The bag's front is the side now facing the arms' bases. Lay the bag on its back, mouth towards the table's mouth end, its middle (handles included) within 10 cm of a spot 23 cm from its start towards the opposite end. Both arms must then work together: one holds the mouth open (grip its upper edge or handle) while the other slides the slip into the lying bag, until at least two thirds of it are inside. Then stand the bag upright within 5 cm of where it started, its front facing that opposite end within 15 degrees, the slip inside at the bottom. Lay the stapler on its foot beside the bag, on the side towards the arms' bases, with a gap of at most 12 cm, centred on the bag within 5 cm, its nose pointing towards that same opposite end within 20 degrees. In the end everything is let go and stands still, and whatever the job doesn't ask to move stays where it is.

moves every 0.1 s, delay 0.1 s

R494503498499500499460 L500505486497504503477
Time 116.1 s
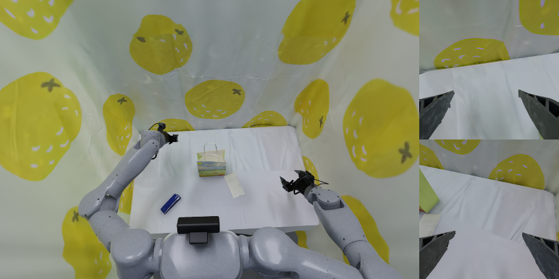C562 R588765342470562572593502537082e604681231 L438760394509582557599497488083e388715293

R487507497498500499460 L499510471495509507477
R484507496497500500465 L499511470495509507488
R484508495497500499484 L499512469494509507500e486481494
R484508496497499499495 L499512466493510507500e485477495
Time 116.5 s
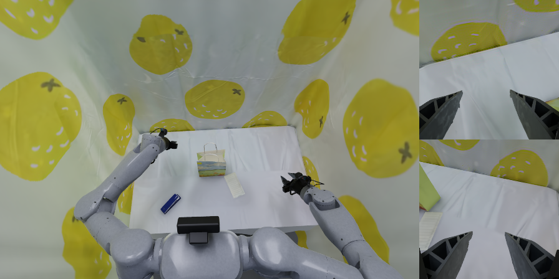C562 R584767341471565571593501536037e605681231 L439764384509586550597504477061e386713290

R484509496497499500500 L496508472495509507500
R485508496497500499500 L498508472495510506500
R483509495497500499500 L499511467494511506500
R483508496497499500500 L499510470494509506500e491477498
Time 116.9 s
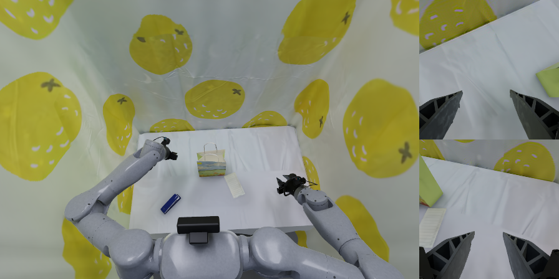C562 R579770340473568568593501536034e605681232 L439768371507591541592510462061e381707288

R483509495497499499500 L498509471494510506500e492472500
R483508496497500499500 L498509469494512506500
R483508495497499500500 L496508472495510506500
R484508496497499500500 L497508471495510505500
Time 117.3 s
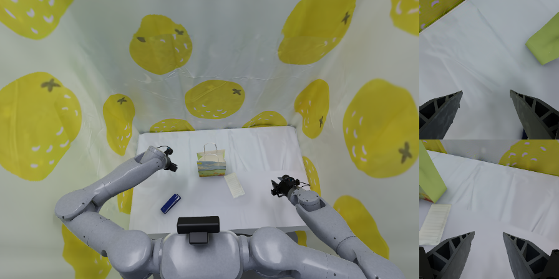C562 R573773338474571566593501536034e606682234 L439773358506595531584512448061e378697287

R484509495497500499500 L498509468494511505500
R483507496497500499500 L498509471494510504500
R483508495497499500500 L498509471494511504500
R482508496497499500500 L498510468494512504500
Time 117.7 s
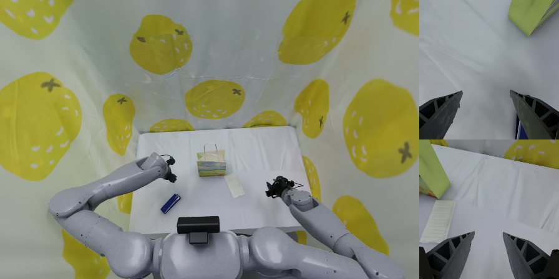C562 R567776336475574563593501536034e606682237 L439777345504598522574511434061e377690287

R484508496497500499500 L498509471494510504500
R483508496497500499500 L499509471494510503500
R482509495496499500500 L499510469494512503500
R483508495497499500500 L500510470493511503500e504486505
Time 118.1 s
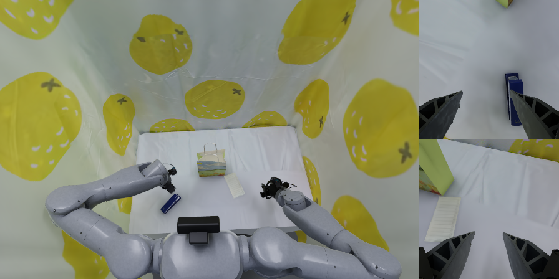C562 R562779335477576560593500536034e607683241 L438781332502599512563508423061e378684288

R484507496497500499500 L500509470493511502500e505487506
R482508495497500499500 L499510468493512502500
R482507496497499500500 L499510469494511502500
R480509495496499500500 L500505484497529501500
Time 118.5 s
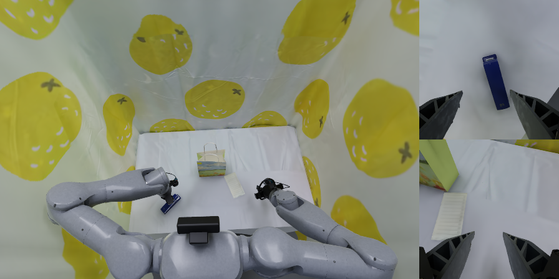C562 R556782334478579557594500535034e608685246 L438786320500600502549502413061e380679290

R478510496496499499500 L501501495499548501500e526457524
R474511495496499499500 L498499499500558502500e537446529
R474511495496499499500 L492497500500558503500
R473510495495498499500 L493498500500555503500
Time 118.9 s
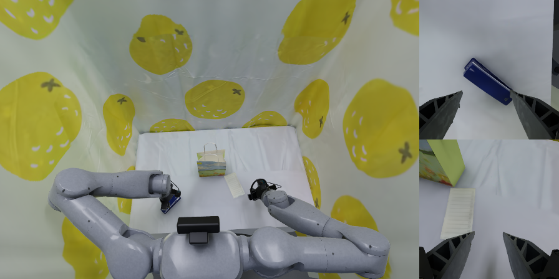C562 R548786332481582553594500534034e608688254 L440787317502600500484501401061e388667298

R473510496495499499500 L495499501501554502500
R473510497496499499500 L497499499500553501500
R473510497496498499500 L497499499500553502500
R473509497496499499500 L497499499500553502500
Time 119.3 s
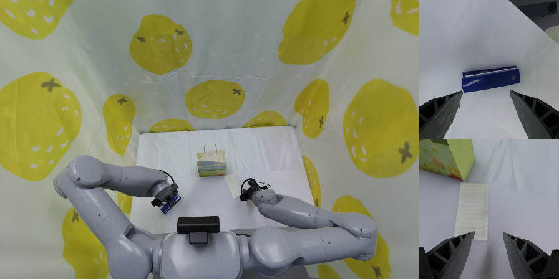C562 R539790331483586548594500535034e607692266 L439787318501600501417501444061e400656303

R474509499496499499500 L498500498500553501500
R483505500 L497500499500530501500
R486504501499499500500 L497499498499525501500
R487505501498500499500 L499499499500534500500
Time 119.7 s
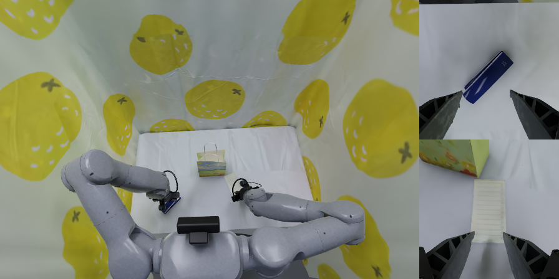C562 R531793330483588544594500535034e604695276 L439787318501600500400501503061e408651306

R484505501498499499500 L498500500500532501500
R490503501 L499500499500517501500
R492503500499500500500 L499500500500514501500
R493503500 L499500500500517500500
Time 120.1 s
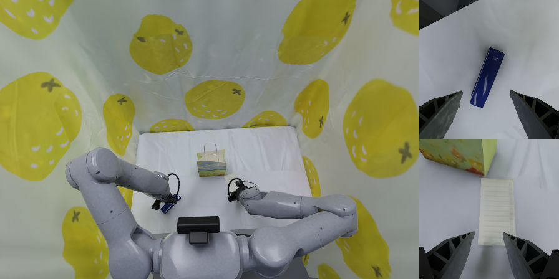C562 R527795330484590541593500536034e601698281 L439787318501600500408500540061e412649306

R492502501499500500500 L499499499500516500500
R493502501 L499499500500513501500
R494502502499500499500 L499500499500513501500
R494502500 L499500500500513500500
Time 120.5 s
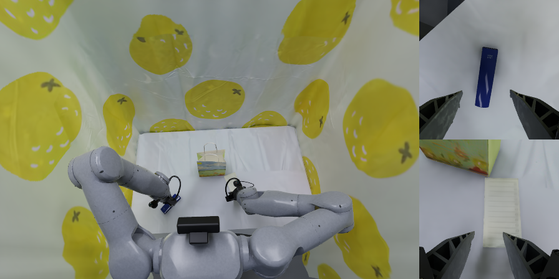C562 R524796330485590540594500535034e600699284 L439786318501600501419500559061e414648307

R493501501 L499500499499512500500
R495501500499500500500 L499500500500509501500
R498501501 L498499501500504501500
hold
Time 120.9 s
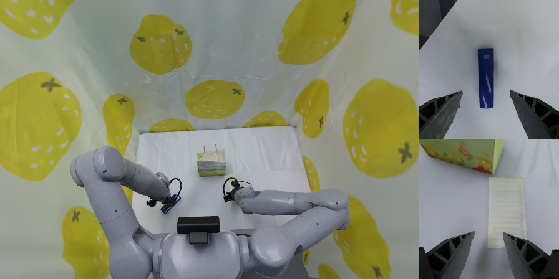C562 R522797329486591539594500535034e598700286 L439787317501600500429501570061e416647307

hold
hold
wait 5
R500513499 L501515499500499500500
R501523498 L501528499500498500500
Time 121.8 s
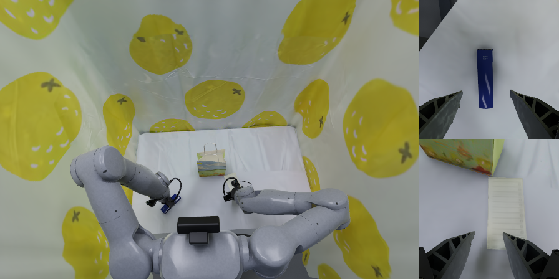C562 R522797330486591539594500535034e598700287 L439787318500600500429500571061e417648308

R501522496 L501527495
R501519496 L501522496
R500518498 L501519499
R501517497 L501518498
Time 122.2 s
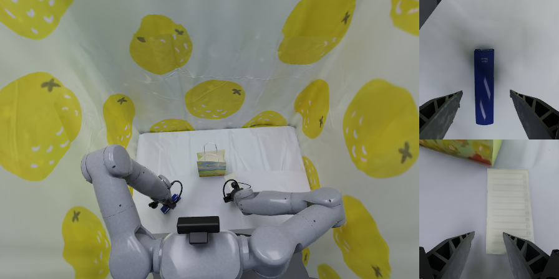C562 R523805330486591539594500535034e596704289 L439797317500600500428500569061e418656313

R500510497 L501510498
R500505498 L501508498
R500503499 L501509500
R500503499 L501510499
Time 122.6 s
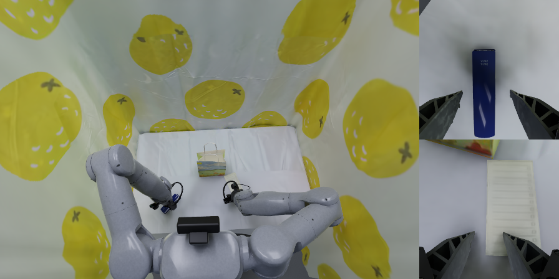C562 R523809330486591539594500535034e595705290 L439801317500600500428500569061e418660315

R500502498 L502508499
R500502498 L502506499
R500502499 L501506500
R500502499 L501506500
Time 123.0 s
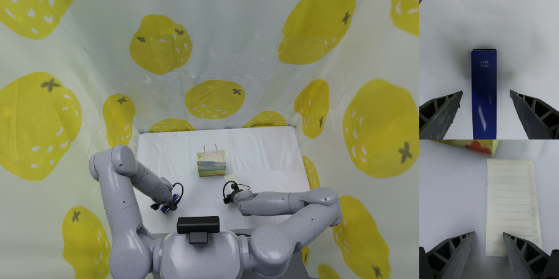C562 R523809329486591539594500535034e595706290 L439804317500600500428500570061e419663316

R500502499 L501506499
R500502499500500500466 L501504499500499500460
R500501499500500500466 L501502499500499500460
R500501498499500500481 L501501499500500499460
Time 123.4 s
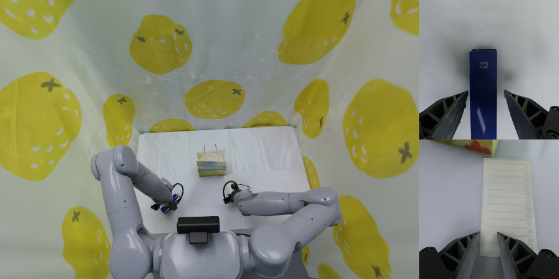C562 R522809330485591540594500535015e595706290 L439806317500600500428500569037e419665317

R502501499499500500493 L501501499500500499473
R502501499500500500493 L501501500500500500473
R501501500500500500493 L501501500500500500473
hold
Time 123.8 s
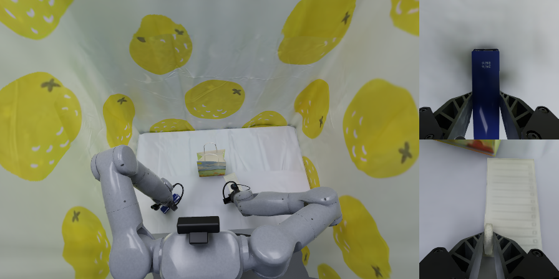C562 R522810329485591539594500535009e595705290 L439806317500600500428500569029e419664316

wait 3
R501485500 L501481499
R501470500 L501461499
R502461503503494504493 L500470502501479500490
R504459506506487507493 L499489503501457500490
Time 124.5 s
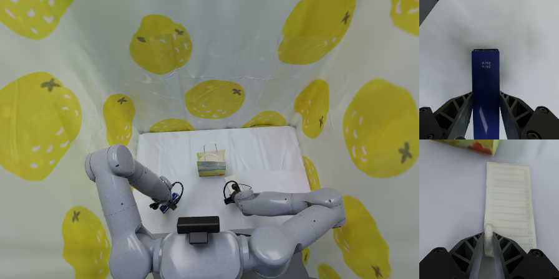C562 R523804328484591537593501538009e597702287 L439797317500600500424500565029e418658314

R508473505504492504493 L501499499500470499490
R512475504504492505493 L503500498500471499490
R512468501506487507493 L502500498500457499490
R515477503505494504493 L503500498500471499490
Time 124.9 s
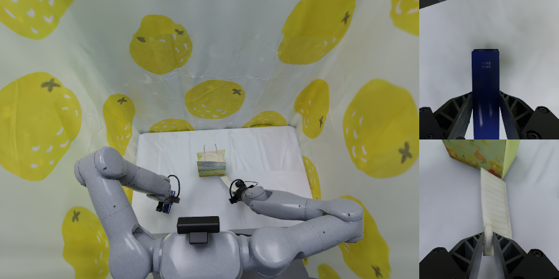C562 R525792328469587538584506554009e604694274 L438796318499600501401499515029e411659311

R521483501505493505493 L502500498499471499490
R525483497507487507493 L502500499500457499490
R526489500505494503493 L502500500500471499490
R527494501505494503493 L502500499500471499490
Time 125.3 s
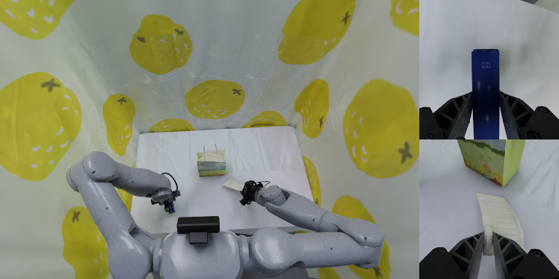C562 R533785327457582538575509566009e608689258 L438796317500600501406500465029e403663309

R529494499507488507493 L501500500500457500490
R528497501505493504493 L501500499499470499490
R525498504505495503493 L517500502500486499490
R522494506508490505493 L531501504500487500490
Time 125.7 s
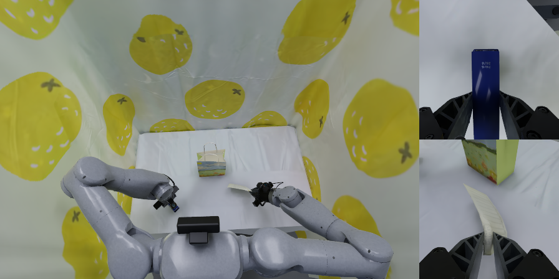C562 R543784326446576537565509575009e608687249 L439796317499600500431500428029e397667307

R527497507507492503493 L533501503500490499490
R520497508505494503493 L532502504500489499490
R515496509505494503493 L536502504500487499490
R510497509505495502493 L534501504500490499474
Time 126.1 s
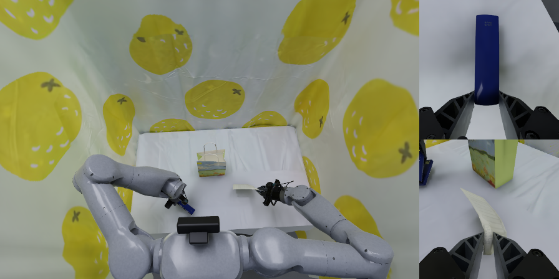C562 R552783328438569536556507582009e608687249 L451796319499600500446500416019e402673311

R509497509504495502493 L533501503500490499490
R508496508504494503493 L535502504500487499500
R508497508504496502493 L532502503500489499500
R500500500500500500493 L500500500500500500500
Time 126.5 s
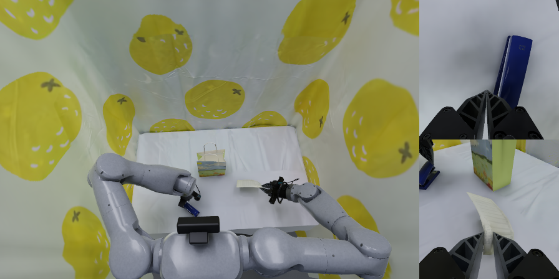C562 R556782331433565536551505586009e608687252 L464797321499600500461500408000e407680315

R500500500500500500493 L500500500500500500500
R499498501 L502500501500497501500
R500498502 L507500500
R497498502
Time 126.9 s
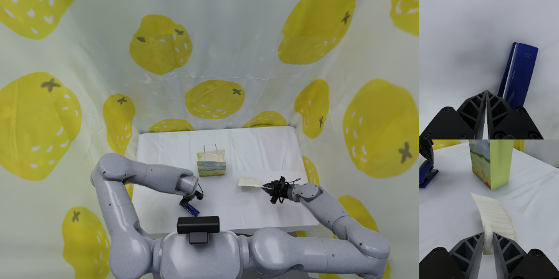C562 R558783331433565536551504586009e608687252 L465797322499600501463500407000e408681316

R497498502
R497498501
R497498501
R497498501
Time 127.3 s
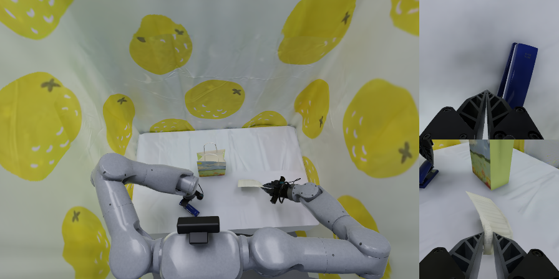C562 R557783331433565536551504586009e608687252 L465797322499600501463500407000e408681316

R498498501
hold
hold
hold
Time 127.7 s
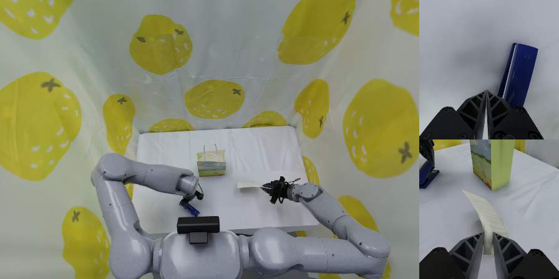C562 R557783331433565536550505586009e608687252 L466797322499600501463500407000e408681316

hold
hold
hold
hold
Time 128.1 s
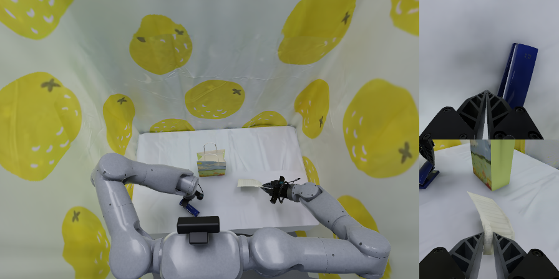C562 R557782331433565536550504586009e608687252 L466797322499600501463500407000e408681316

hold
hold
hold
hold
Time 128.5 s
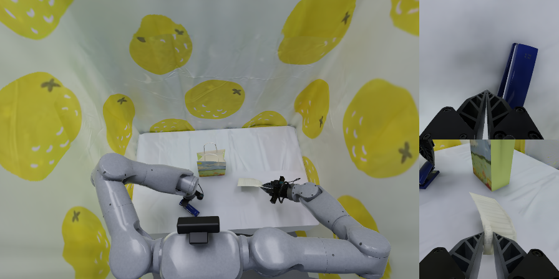C562 R557782331433565536550504586009e608687252 L466797322499600501463500407000e408681316

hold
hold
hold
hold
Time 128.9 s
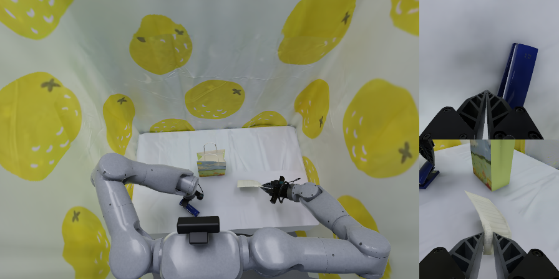C562 R557782331433565536550504586009e608687252 L466797322499600501463500407000e408681316

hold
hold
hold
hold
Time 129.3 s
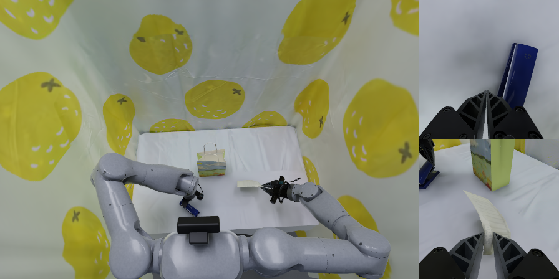C562 R557782331433565536550504586009e608687252 L466797322499600501463500407000e408681316

hold
hold
hold
hold
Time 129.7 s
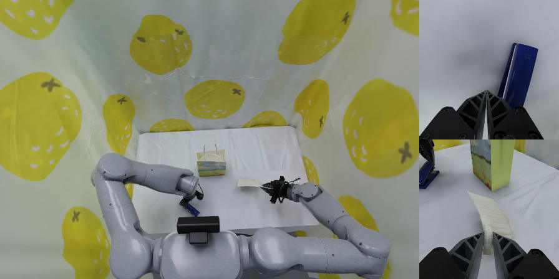C562 R557782331433565536550504586009e608687252 L466797322499600501463500407000e408681316

hold
hold
hold
hold
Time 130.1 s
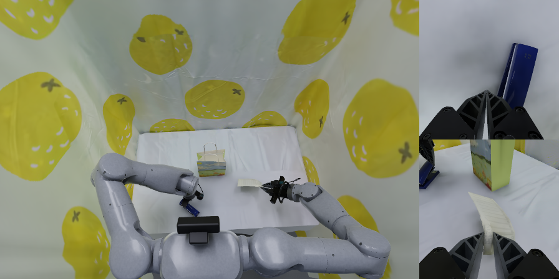C562 R557782331433565536550504586009e608687252 L466797322499600501463500407000e408681316

hold
hold
hold
hold
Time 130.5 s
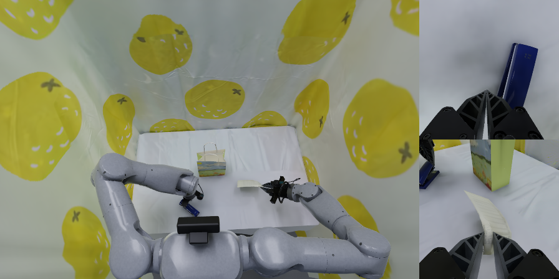C562 R557782331433565536550504586009e608688253 L466797322499600501463500407000e408680316

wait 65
R504499504502497502493 L500485500
R508497508504495503493 L500471500
R510499509504496502493 L501468503
R510498510504495503493 L499483496501505499540
R512497512505493504493 L497495487500511499540e505482499
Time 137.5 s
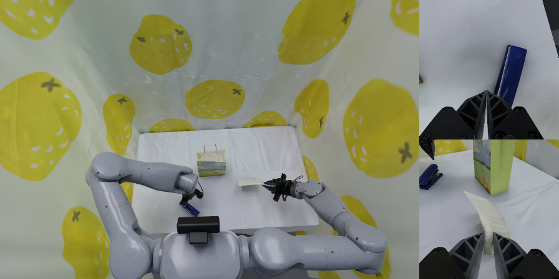C562 R559780334427559535544501590009e608688256 L466788321499600501461500408005e407675314

R509500508503496502493 L496499488499508500540e508485501
R504503502 L496499492500507501528
R500502498 L498499491501509500515
R500502499 L498500488500509500506
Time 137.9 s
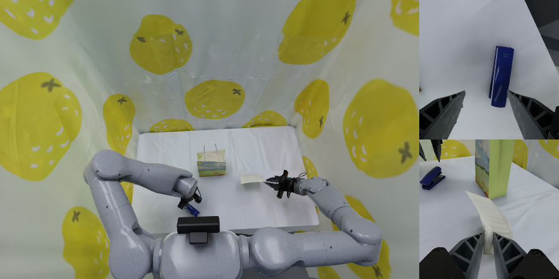C562 R562779337424556533540499592009e608689260 L465787317500600500450500413056e409670314

L498500493500505500500
L498500495500504500500
L499499495500504500500
L499499494500504500500
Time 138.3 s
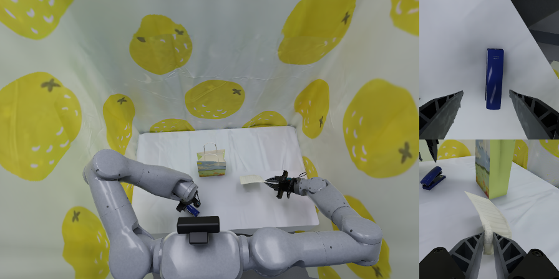C562 R562780337424556533540499592009e608689261 L465787313501600500443500418059e409669314

L499500495500505500500
L498500495500505500500e505493500
L498500494500504500500
L498499496
